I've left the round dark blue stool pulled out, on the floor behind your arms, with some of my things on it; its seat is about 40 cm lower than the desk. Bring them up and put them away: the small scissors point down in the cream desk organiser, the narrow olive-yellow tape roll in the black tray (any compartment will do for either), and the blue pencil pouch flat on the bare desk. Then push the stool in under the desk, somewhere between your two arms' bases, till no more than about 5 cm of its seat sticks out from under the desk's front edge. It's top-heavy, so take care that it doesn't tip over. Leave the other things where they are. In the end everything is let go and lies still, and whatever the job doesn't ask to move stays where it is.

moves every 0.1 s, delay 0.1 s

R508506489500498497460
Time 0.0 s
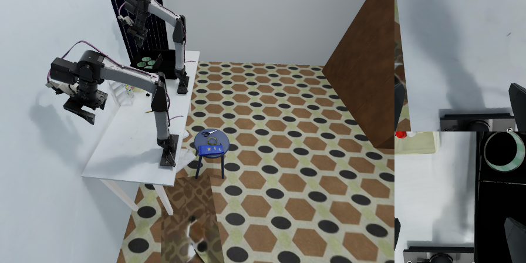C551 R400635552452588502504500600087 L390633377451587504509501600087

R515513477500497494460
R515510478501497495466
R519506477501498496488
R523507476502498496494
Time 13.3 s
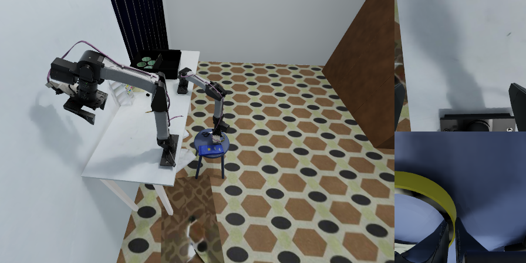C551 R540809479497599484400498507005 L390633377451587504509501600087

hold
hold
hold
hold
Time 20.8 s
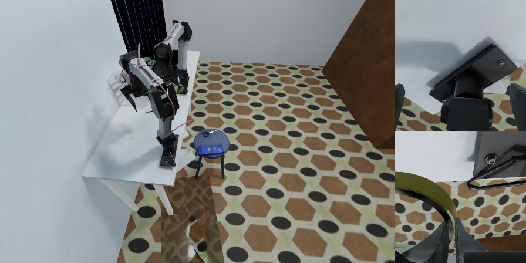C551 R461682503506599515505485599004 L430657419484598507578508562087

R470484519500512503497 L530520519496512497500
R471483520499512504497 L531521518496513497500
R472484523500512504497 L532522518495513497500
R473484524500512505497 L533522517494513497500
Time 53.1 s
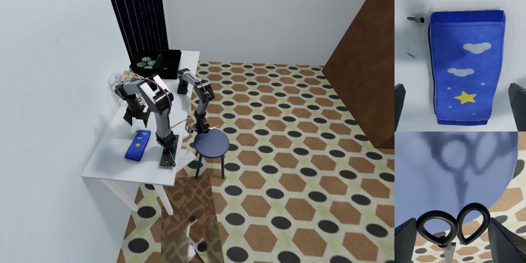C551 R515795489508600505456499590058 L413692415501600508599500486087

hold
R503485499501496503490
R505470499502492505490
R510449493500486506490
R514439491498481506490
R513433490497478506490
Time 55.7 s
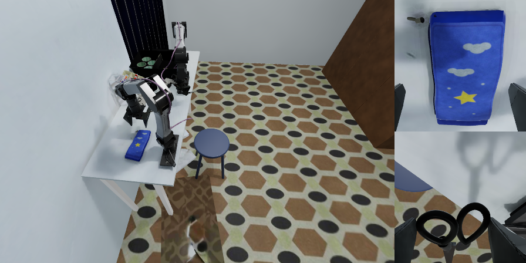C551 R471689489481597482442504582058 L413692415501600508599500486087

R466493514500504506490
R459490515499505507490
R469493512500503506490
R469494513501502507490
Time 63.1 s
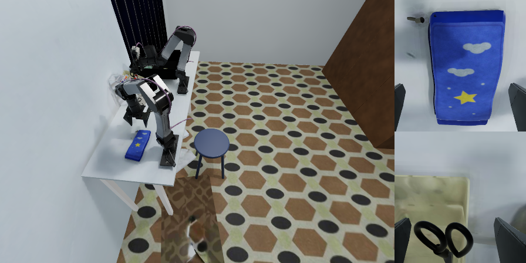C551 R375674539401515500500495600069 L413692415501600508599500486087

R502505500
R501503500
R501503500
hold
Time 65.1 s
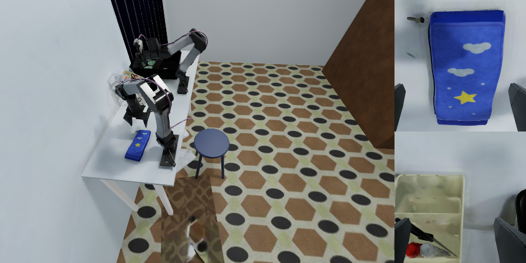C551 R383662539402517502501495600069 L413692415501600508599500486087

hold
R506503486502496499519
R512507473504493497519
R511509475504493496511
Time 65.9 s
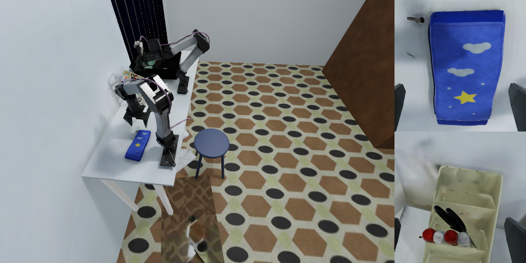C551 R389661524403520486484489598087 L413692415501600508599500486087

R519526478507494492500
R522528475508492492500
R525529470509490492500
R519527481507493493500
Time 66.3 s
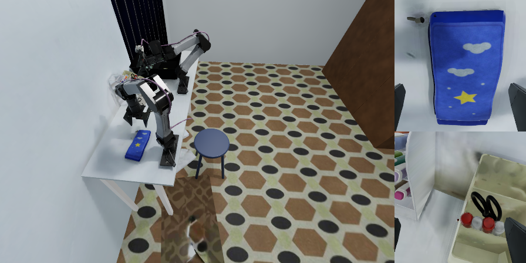C551 R395664513406525476471484594087 L413692415501600508599500486087

R520529482508493493500
R524531479509492492500
R529533472510489491500
R530532474510489492500
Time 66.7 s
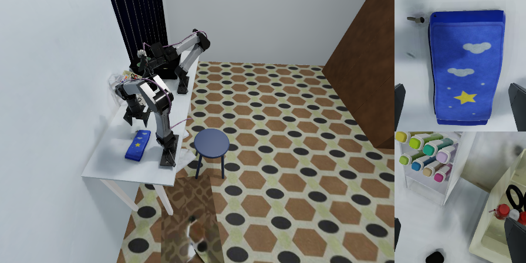C551 R402667503411531465458480589087 L413692415501600508599500486087

R530531476511488493500
R530529478511489494500
R531530479511488494500
R532530479511488494500
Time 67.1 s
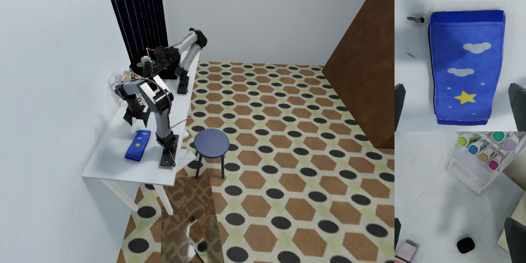C551 R412671493420537453443475578087 L413692415501600508599500486087

R531530481511489494500
R532529482511489494500
R533529483511488495500
R531526483511489495500
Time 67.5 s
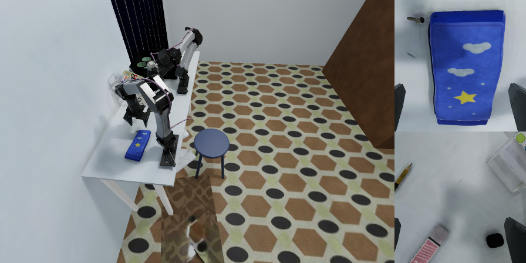C551 R423676484430544443429471564087 L413692415501600508599500486087

R533525484510489496500
R534524484510489496500
R533519484509489497500
R533518485509489497500
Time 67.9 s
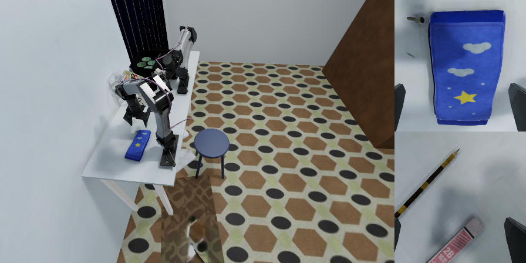C551 R435682477443552437418468548087 L413692415501600508599500486087

R534515484508489497500
R534514484507489498500
R536515486508489498500
R536515487508489499500
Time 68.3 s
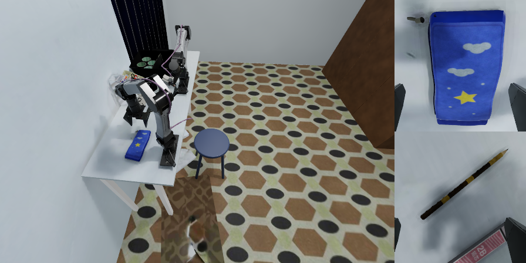C551 R447687471455560433411466530087 L413692415501600508599500486087

R537514487508489499500
R537515488508489499500
R538516489508489499500
R538517491508489499500
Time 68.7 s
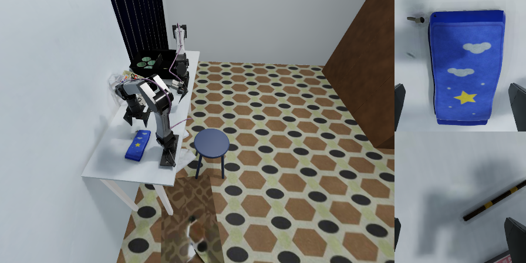C551 R461691466467566432407465511087 L413692415501600508599500486087

R526513495506493500500
R526513495505493500500
R531515494506492500500
R539518492507490500500
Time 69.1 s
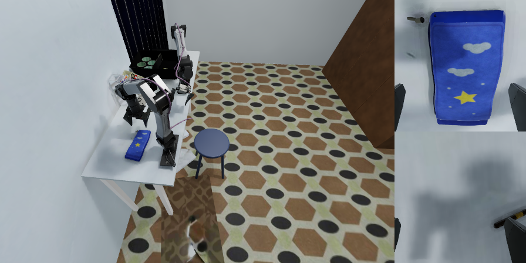C551 R471694464475570433407464497087 L413692415501600508599500486087

R530515494505493499500
R530515495505493499500
R533517495506491499500
R540521495507489499500
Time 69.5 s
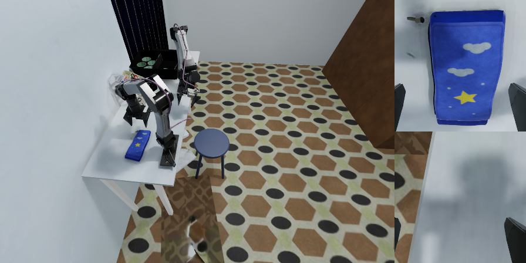C551 R481698461482574435408464485087 L413692415501600508599500486087

R531519498506491499500
R532520499506491499500
R534521499506491499500
R540525499508489499500
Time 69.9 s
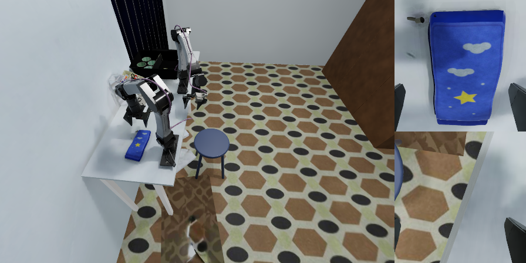C551 R492703459490577437410466472087 L413692415501600508599500486087

R531522501507492499500
R531523502507492499500
R533525502507491499500
R538529502508489500500
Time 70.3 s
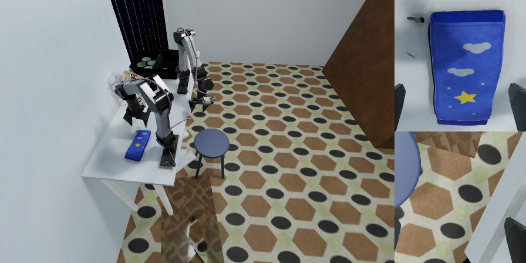C551 R503709458497581441414468460087 L413692415501600508599500486087

R529525504507491500500
R528526505506491500500
R530529505507490500500
R535534506508488501500
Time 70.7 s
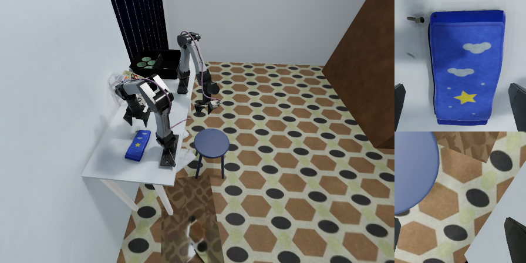C551 R513716457504584445418472451087 L413692415501600508599500486087

R526529507507490501500
R525529508507490500500
R527531507507489500500
R532537508508488500500
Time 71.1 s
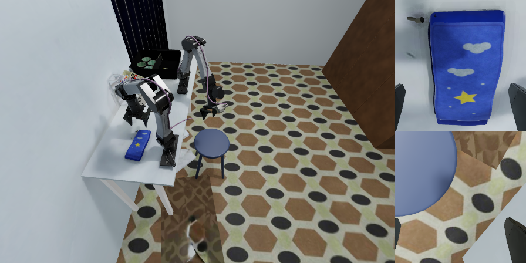C551 R523724457510586450423475441087 L413692415501600508599500486087

R524532510507490501500
R523533511507490501500
R525534510507489500500
R529540510508487500500
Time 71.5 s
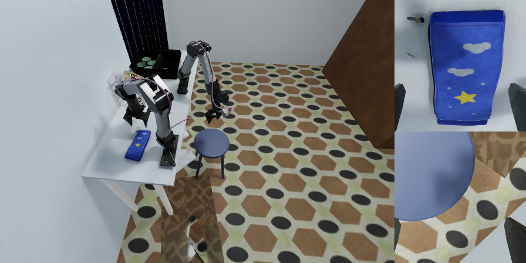C551 R532732457515588456429478433087 L413692415501600508599500486087

R521535512507489501500
R521535513507489500500
R523537513507489500500
R526542513507488500500
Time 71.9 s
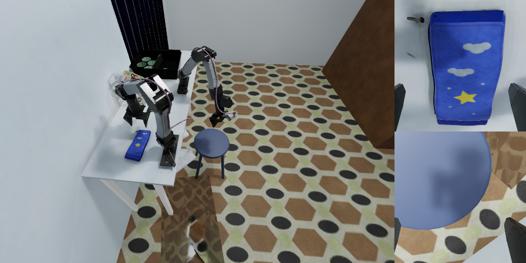C551 R540741457521590461437483425087 L413692415501600508599500486087

R519537515507489500500
R518537516507489500500
R520539514506488499500
R524544515506487499500
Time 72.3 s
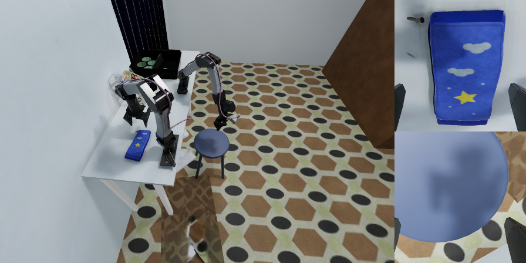C551 R548750458527590467444487418087 L413692415501600508599500486087

R516539518507489500500
R515539518507489500500
R518540516506488498500
R521545516506487498500
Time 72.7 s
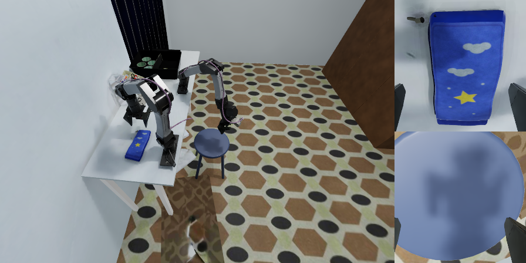C551 R556760459533590473453491412087 L413692415501600508599500486087

R513540520506488500500
R513541521506488499500
R515543518505487498500
R518548518505486497500
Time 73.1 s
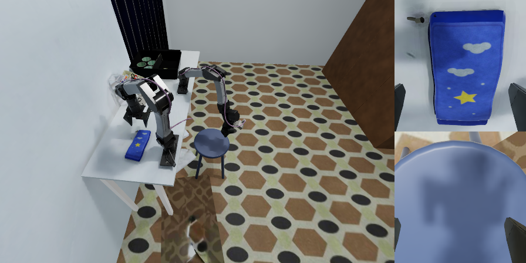C551 R563770460539590479462494408087 L413692415501600508599500486087

R510542521505488499500
R509543523505488498500
R512544521504488497500
R514548520504487496500
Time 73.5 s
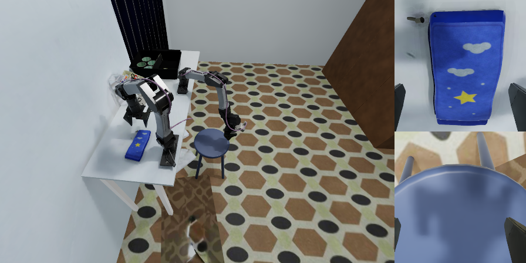C551 R569780461545588484472497404087 L413692415501600508599500486087

R507543523504488498500
R503540523504489498500
R503535521503490498500
R503533519503491498500
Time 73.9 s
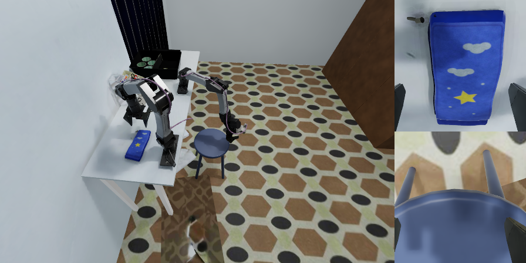C551 R574790463551585488481498402087 L413692415501600508599500486087

R499531521503492499500
R497529521503493499500
R496526520504494500500
R495525520504494500500
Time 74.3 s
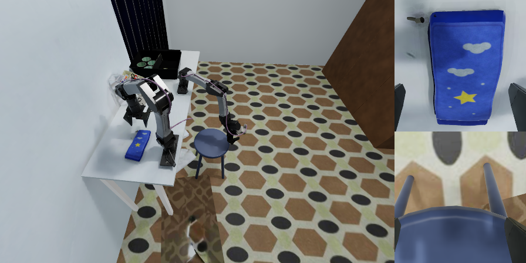C551 R576795463554583491487497401087 L413692415501600508599500486087

R496523519504494500500
R495524519504495501500
R494524519504495501500
R492523520504496502500
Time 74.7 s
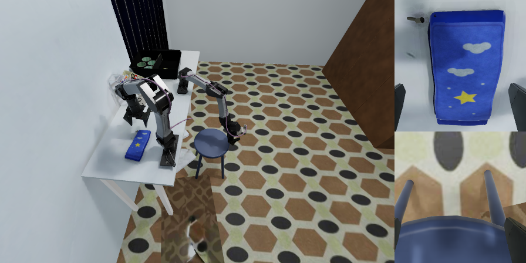C551 R578797463557582492490497401087 L413692415501600508599500486087

R491520520504496502500
R491518520504497502500
R491516519504498502500
R491516519504498502500
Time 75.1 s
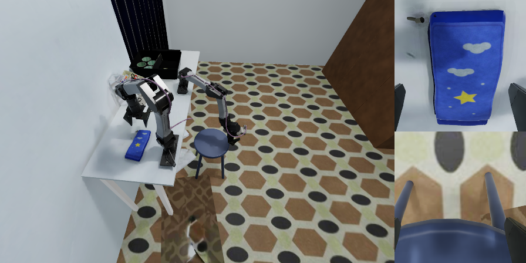C551 R578798464557582493491497400087 L413692415501600508599500486087

R490517519504498503500
R490515517504498503500
R492510511503499502500
R495504505
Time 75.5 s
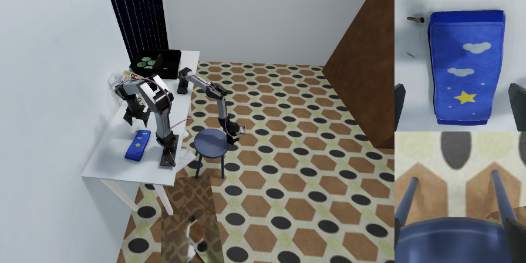C551 R576802468556583496493500400087 L413692415501600508599500486087

R497502502
R497502502
R497501502
R497501502
R497501502
R498501501
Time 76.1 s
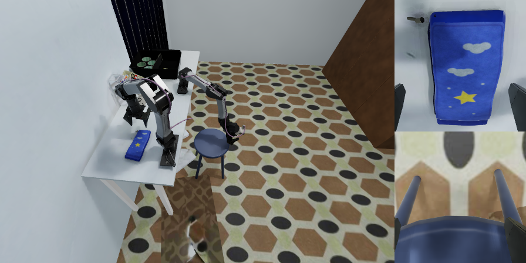C551 R576802468556583497493501400087 L413692415501600508599500486087

hold
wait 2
R505505498
R511510497
R514519494
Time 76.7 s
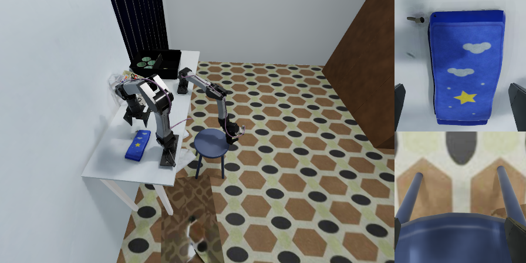C551 R575804469554584498493502400087 L413692415501600508599500486087

R515524494
R511527494
R507528496
R507516495
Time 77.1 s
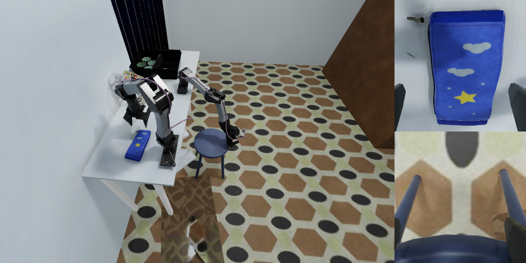C551 R577815469554584499494502400087 L413692415501600508599500486087

R508504494498501498500
R503499495
R500499495498501500500
R495501496
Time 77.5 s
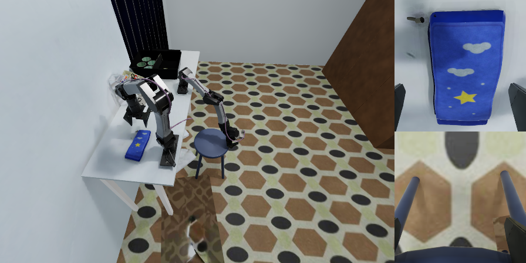C551 R577817469555584498494502400087 L413692415501600508599500486087

R490503496499501502500
R485504497499502503500
R481505498500502505500
R475506499501503506500
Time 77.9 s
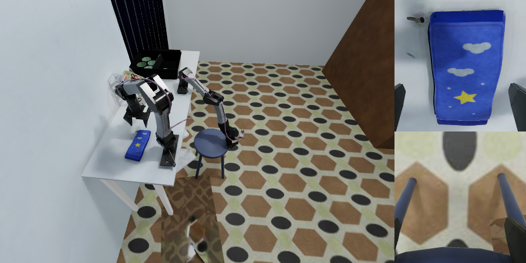C551 R577817469556583498497500400087 L413692415501600508599500486087

R471507499501503507500
R467507498501504508500
R466508496501504508500
R466508495501505508500
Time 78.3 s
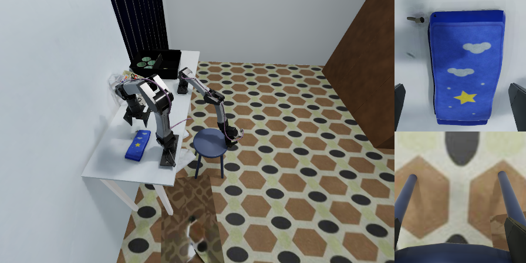C551 R574816470554584500499500400087 L413692415501600508599500486087

R469509494500505507500
R469509494500505507500
R468510494500506508500
R467510495500506509500
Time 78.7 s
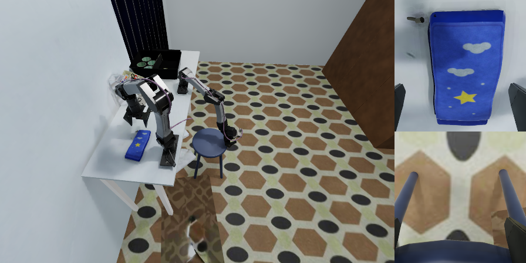C551 R572816471553585500499501400087 L413692415501600508599500486087

R466511494500506509500
R465511494500506509500
R466511494500506509500
R468511494500506508500
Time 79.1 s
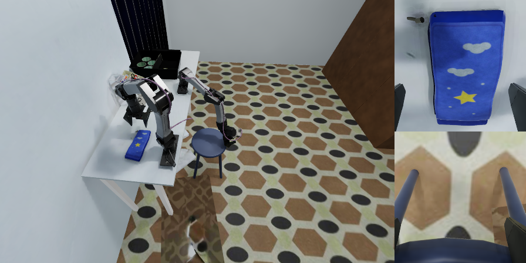C551 R570816471552585501499501400087 L413692415501600508599500486087

R470512494500506508500
R471511494500506508500
R472511494500506508500
R472511494500506508500
